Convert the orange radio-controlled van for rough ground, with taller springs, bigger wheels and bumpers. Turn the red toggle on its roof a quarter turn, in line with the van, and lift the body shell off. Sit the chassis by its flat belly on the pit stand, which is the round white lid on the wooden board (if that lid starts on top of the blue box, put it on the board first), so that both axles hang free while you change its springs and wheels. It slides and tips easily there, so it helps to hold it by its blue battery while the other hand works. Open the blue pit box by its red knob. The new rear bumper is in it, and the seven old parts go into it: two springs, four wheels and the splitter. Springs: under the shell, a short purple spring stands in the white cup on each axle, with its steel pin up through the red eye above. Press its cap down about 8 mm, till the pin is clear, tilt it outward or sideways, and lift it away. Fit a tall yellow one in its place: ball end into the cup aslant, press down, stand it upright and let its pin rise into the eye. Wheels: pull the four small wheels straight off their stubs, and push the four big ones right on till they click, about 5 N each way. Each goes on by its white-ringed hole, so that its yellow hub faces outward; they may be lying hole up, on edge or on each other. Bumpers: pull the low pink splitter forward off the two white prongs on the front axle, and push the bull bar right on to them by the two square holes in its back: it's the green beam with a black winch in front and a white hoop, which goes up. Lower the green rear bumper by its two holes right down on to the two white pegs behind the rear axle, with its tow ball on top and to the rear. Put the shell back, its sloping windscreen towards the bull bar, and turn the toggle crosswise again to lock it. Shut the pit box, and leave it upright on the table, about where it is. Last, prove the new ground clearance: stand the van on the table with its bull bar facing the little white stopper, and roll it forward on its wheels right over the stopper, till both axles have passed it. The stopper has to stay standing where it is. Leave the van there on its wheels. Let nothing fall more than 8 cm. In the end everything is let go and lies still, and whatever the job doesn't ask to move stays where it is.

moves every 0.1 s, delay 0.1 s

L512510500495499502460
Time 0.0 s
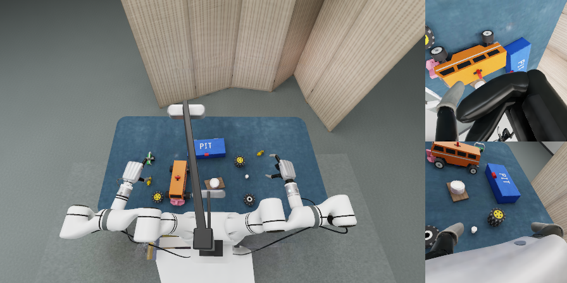C561 R575760354427555540525466591098e617692281 L409758348553575539507450586095e378688276

L523519500490499503460
L531523499488499502462
L517513499493499501480
L520513499492499500492
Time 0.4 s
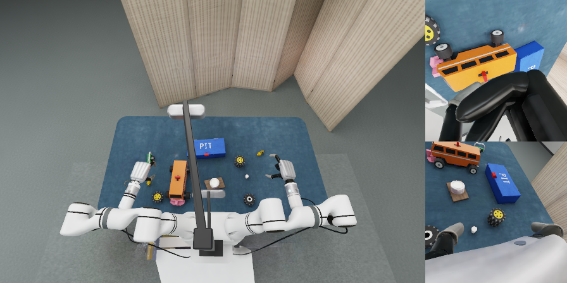C561 R575760354427555540525466591098e617692281 L417764348549582531508461592038e378688278

L523520501490498503500
L532522500489499502500
L521513500493500500500
L521512500493499499500
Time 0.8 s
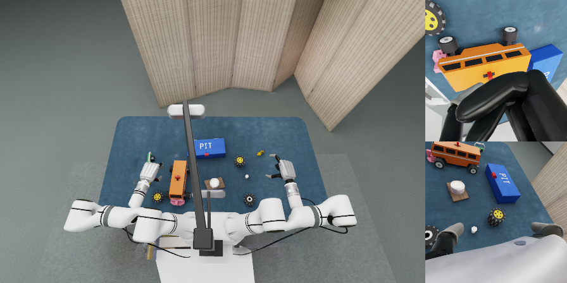C561 R575760354427555540525466591098e617692281 L424771348544587522507472596033e378691281

L523519501490498503500
L531520499489499501500
L522512500493499499500
L517510500494499500500
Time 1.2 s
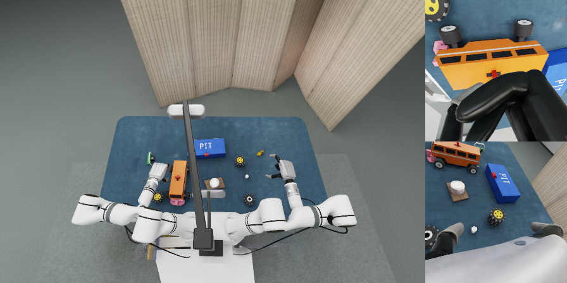C561 R575760354427555540525466591098e617692281 L434779347541590511506486599033e380697288

L515510501495499502500
L516509501495500500500
L513507501496500500500
L510506501497500501500
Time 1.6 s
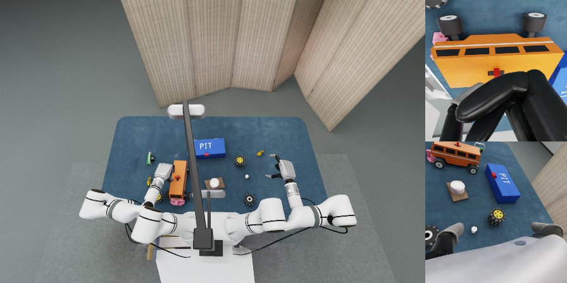C561 R575760354427555540525466591098e617692281 L439783348540592505505493600033e382702293

L509505501497499500500
L507504501
L507503501498500500500
L507504500498500501500
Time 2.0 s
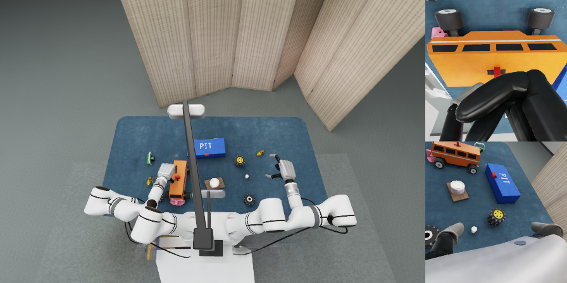C561 R575760354427555540525466591098e617692281 L442785348539592501505497600033e384705297

L507503501498500501500
L505502500
L502500501
hold
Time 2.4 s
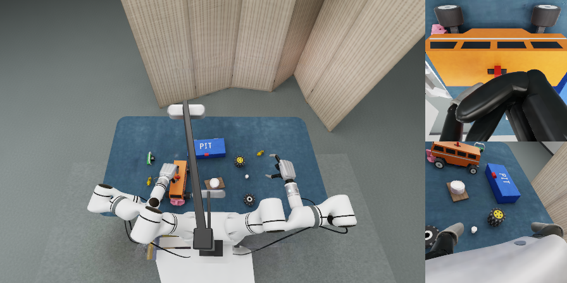C561 R575760354427555540525466591098e617692281 L444787348538592498505500600033e385706300

hold
L501505501
L501509501
L501509500
L501508499
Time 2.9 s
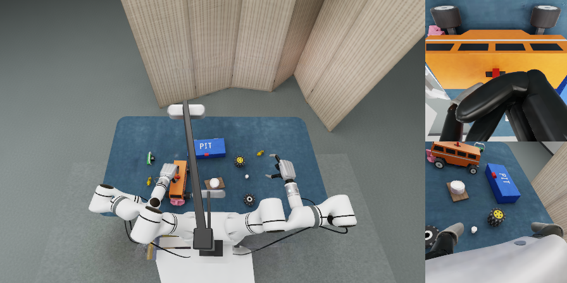C561 R575760354427555540525466591098e617692281 L444788348538593499504499600033e386708300

L500508498
L500509498
L500509498
L501506499
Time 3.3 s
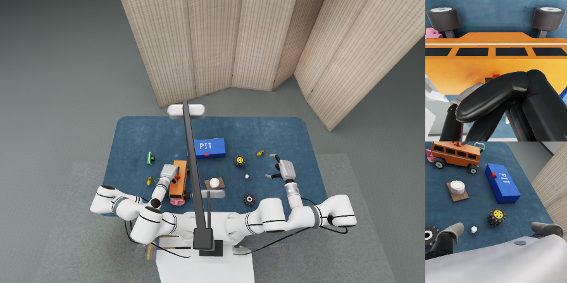C561 R575760354427555540525466591098e617692281 L444792348538593499504499600033e386710300

L501503499500500499469
L501501499500500499469
hold
hold
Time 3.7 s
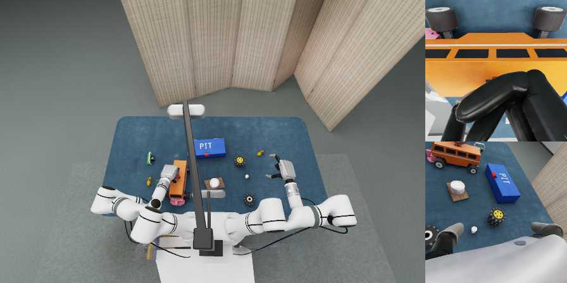C561 R575760354427555540525466591098e617692281 L444792348538592499504499600009e386710299

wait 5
L500501499499508500496
L500500499500517500496
L499500500500521502496
L499500500500521502496
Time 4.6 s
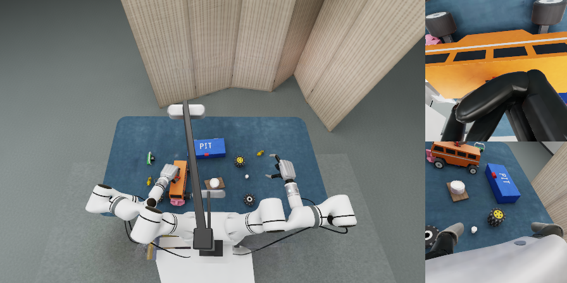C561 R575760354427555540525466591098e617692281 L444793348539592493518499598009e384704299

L499500500500521501496
L499500500501521502496
L499500501501522502496
L498500502501522502496
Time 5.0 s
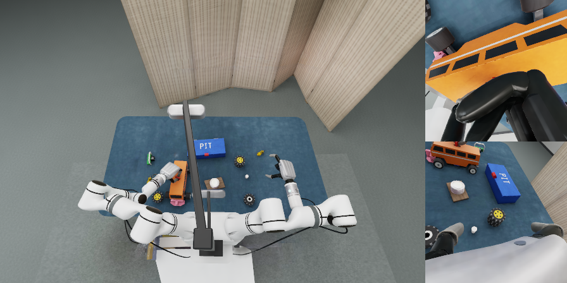C561 R575760354427555540525466591098e617692281 L444793348536591482545500589009e384694301

L497500502502522503496
L498500502502522502496
L498500503502522502496
L498500503503522502496
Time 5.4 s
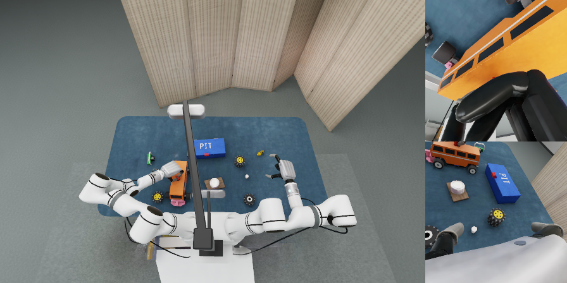C561 R575760354427555540525466591098e617692281 L444793347529591472569500572009e387690307

L498500503503521501496
L499500502502521501496
L499500502502521501496
L500499502502522501496
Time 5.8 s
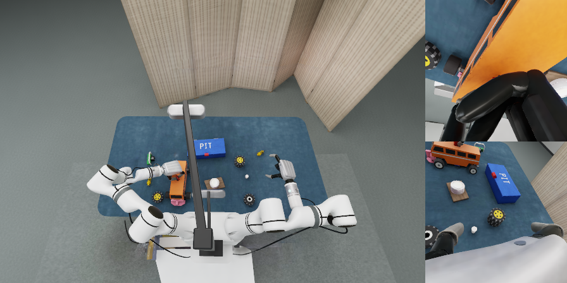C561 R575760354427555540525466591098e617692281 L444793348520592466587500549009e394691316

L500499502501521500496
L500499502501521500496
L500499501501521500496
L501499501501522500496
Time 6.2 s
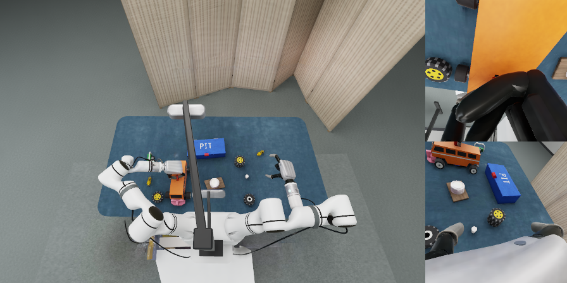C561 R575760354427555540525466591098e617692281 L443793348509592462597500523009e401697322

L501500501501522500496
L501500501501521500496
L501499501501512500496
L501499500501505500496
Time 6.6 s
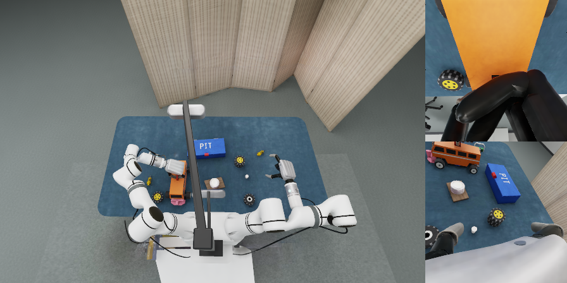C561 R575760354427555540525466591098e617692281 L443793348499592461600500497009e409707326

hold
hold
hold
hold
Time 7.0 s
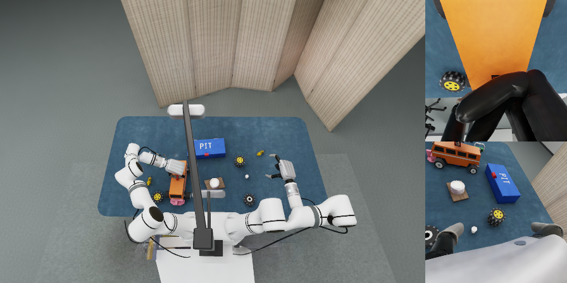C561 R575760354427555540525466591098e617692281 L444793348498592461600500493009e410709327

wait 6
L500500500500500500532
L500500500500500500532
L500500500500500500518
L500500500500500500505
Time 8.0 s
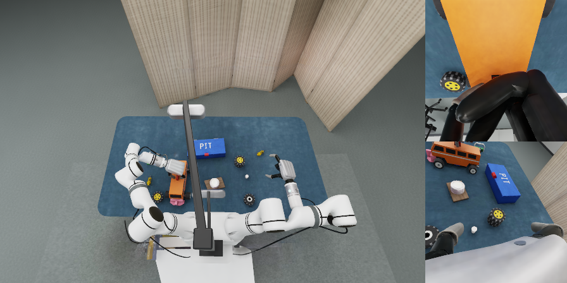C561 R575760354427555540525466591098e617692281 L444793348497592462600500493028e410709327

hold
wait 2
L500490502501499500500
L500480503502499500500
L500483509507498499540
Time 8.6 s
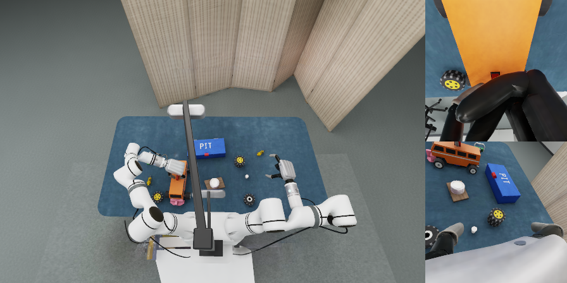C561 R575760354427555540525466591098e617692281 L444791348498592462600500493029e409707327

L501492511509498499540
L500497509507498499540
L501498507505499499528
L501501506504498500515
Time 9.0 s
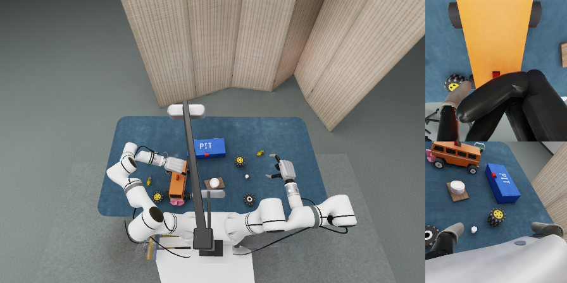C561 R575760354427555540525466591098e617692281 L444787351499596472600499494076e406697327

L500503507506498500506
L499503507507498500500
L499503507506498500500
L499502505504498500500
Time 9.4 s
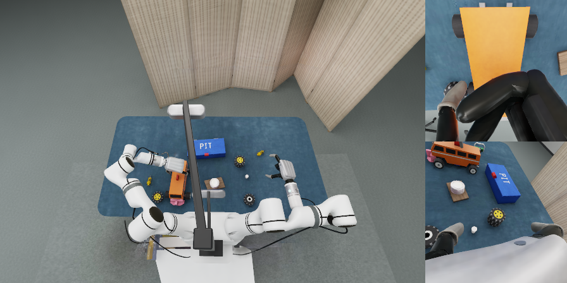C561 R575760354427555540525466591098e617692281 L444788354499598480600500494088e405695326

L500501503
hold
hold
hold
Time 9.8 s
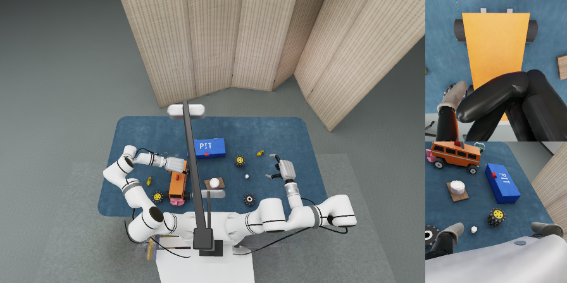C561 R575760354427555540525466591098e617692281 L444788355499599483600500496088e404695325

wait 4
L500507500
L500513500
L502514498499501499500
L502511498
L501506498
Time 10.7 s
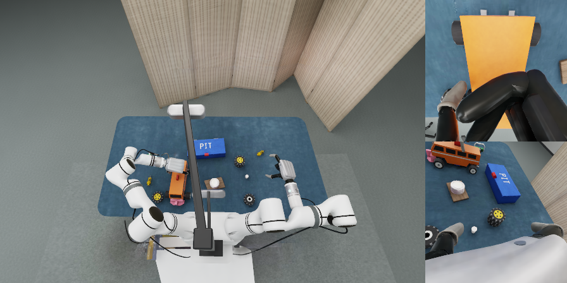C561 R575760354427555540525466591098e617692281 L444792356500599484600500496088e405699325

L501506498
L501507498
L501508498
L500508498
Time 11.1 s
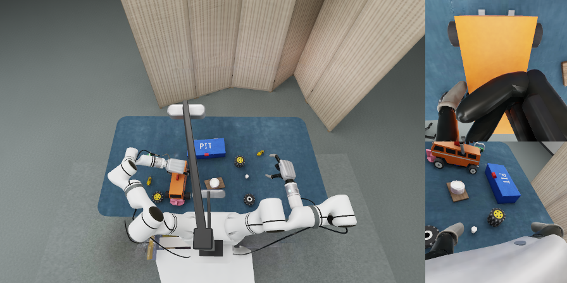C561 R575760354427555540525466591098e617692281 L444795356500599484600499496088e405702325

L500508498
L501505497500501500460
L501502497500501500460
L500501498499501500460
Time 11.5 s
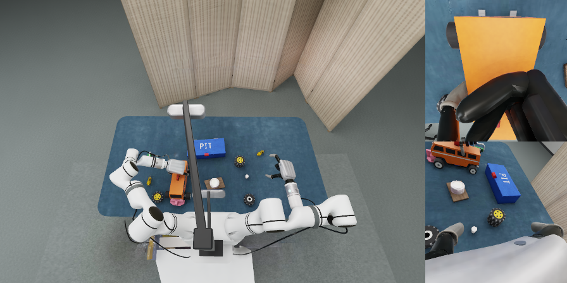C561 R575760354427555540525466591098e617692281 L444797356500599484600499496078e406705325

L500500499500501500460
L501500498500500500460
L500500498
hold
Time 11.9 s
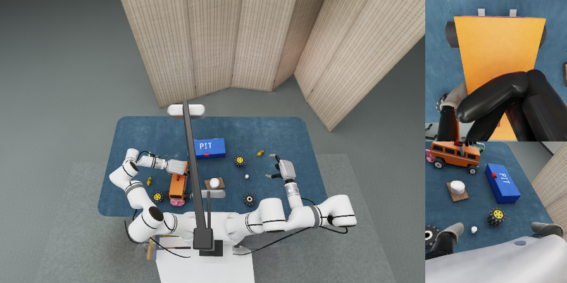C561 R575760354427555540525466591098e617692281 L444797355500599483600499496078e406705325

hold
hold
hold
L500489499
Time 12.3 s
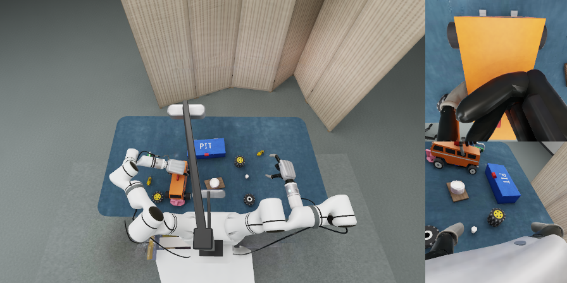C561 R575760354427555540525466591098e617692281 L444797355500599484600499496078e405704325

L499477499
L499458502
L499446503
L498441504501499500490
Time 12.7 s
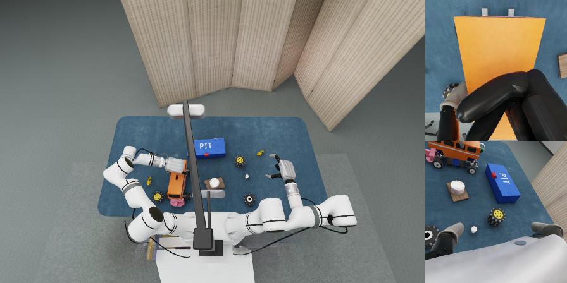C561 R575760354427555540525466591098e617692281 L444785354500598483600499495078e404693325

L496443503501497500490
L487462502501489500490
L479479503501483500490
L472492502500480501490
